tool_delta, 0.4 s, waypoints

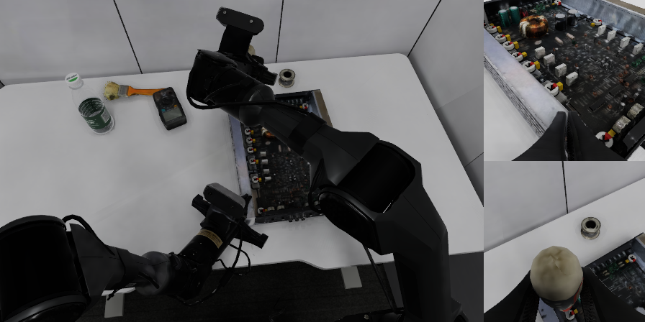R 10 471 490, 24 60 76, 94 6 -35, 28. L 7 638 257, 47 45 76, 85 0 -53, 0. Camera 700, 0 87 49, 100 0 0

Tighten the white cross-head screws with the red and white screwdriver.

R504500497500502500472 L470497499500489502500
